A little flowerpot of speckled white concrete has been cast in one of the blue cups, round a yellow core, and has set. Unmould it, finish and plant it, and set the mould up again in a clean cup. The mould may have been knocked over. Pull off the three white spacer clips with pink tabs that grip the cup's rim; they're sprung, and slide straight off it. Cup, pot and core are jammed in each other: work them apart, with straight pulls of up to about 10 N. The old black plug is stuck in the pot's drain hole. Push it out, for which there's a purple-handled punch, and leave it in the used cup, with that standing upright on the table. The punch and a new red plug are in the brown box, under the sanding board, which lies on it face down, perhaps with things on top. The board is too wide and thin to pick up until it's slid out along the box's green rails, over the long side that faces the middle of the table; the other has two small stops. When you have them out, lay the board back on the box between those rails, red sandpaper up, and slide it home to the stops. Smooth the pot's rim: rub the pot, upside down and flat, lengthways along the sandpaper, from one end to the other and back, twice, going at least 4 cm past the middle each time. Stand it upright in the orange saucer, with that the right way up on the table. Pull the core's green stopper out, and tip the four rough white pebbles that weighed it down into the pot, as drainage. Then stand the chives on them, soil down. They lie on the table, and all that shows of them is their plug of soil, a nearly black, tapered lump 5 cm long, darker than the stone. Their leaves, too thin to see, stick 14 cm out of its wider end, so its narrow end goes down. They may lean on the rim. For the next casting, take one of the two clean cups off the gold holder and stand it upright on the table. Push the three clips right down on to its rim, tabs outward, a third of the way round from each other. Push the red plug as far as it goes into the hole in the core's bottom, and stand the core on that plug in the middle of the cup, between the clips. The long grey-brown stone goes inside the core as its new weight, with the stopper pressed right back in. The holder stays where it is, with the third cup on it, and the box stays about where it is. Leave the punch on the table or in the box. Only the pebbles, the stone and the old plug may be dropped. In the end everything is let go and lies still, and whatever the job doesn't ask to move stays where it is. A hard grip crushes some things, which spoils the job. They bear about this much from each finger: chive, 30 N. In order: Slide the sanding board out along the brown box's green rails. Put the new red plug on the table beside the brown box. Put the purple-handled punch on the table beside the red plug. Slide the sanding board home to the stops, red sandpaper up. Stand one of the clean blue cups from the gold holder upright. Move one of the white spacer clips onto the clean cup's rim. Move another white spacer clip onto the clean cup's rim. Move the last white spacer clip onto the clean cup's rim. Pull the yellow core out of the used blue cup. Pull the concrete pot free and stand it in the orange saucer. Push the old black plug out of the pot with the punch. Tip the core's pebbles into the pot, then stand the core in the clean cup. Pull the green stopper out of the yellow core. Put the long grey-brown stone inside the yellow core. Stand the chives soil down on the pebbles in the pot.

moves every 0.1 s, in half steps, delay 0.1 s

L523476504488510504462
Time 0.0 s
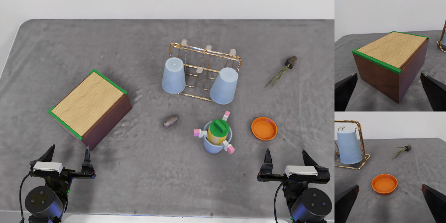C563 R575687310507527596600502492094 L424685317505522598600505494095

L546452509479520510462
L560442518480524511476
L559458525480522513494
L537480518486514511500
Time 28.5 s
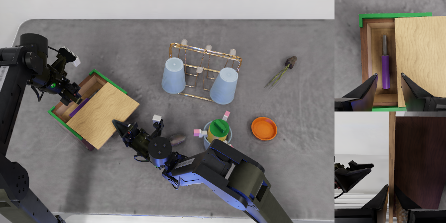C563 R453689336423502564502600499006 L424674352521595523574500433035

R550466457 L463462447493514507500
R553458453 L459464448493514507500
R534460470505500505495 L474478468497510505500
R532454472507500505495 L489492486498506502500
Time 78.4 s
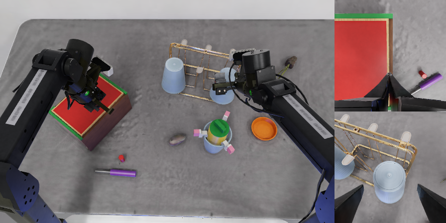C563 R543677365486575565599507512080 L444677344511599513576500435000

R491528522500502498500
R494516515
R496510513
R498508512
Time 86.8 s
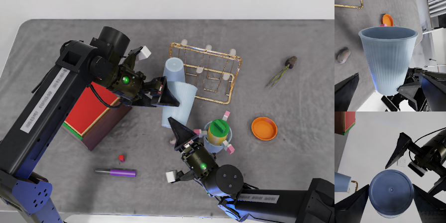C563 R496656323446483583487405472062 L494650328573568489560429463090

L520518499
L522518498
L514510498
L510508500
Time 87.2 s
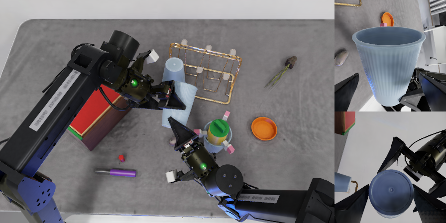C563 R496656323446483583487405472062 L498654328572568488560429462090

L512510498
L514510498
L514510498
L512510498
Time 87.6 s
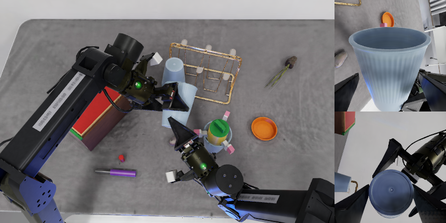C563 R496656323446483583487405472062 L500655328572568488560429462090

L510508498
L506502499
hold
hold
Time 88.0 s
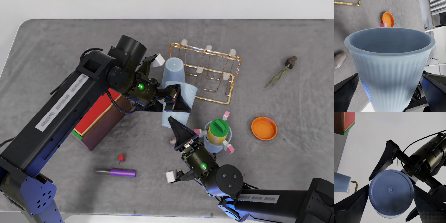C563 R496656323446483583487405472062 L501657328572568488560429462090

hold
L502500500500500500460
L502500500500500500460
L500500500500500500460
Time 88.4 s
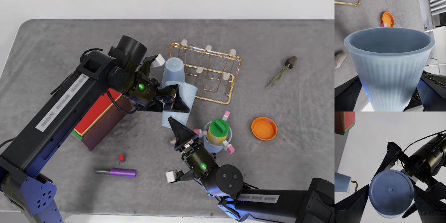C563 R496656323446483583487405472062 L501657327572568488560429462069

L500500500500500500460
L500500500500500500460
L500500500500500500460
hold
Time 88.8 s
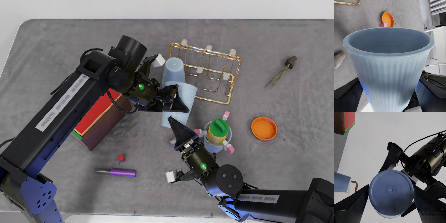C563 R496656323446483583487405472062 L501657327572568488560429462069

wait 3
R500500500500500500519
R500500500500500500519
R500500500500500500516
hold
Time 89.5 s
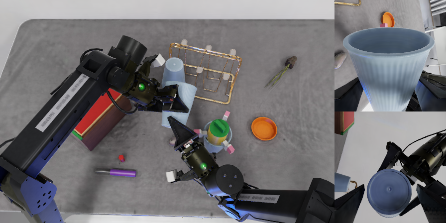C563 R496656323447482583488405471079 L501657328572568488560430462069

hold
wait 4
R516508475
R532514450
R529508457
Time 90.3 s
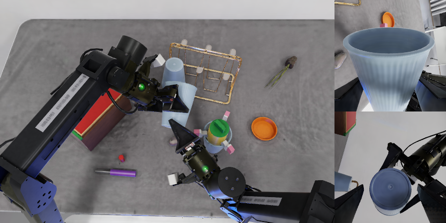C563 R498657320446483582487405472080 L501657328572568488560430462069

R525502455495500505500
R525502443488498504500
R506496450475494506500
R487492468464490506500
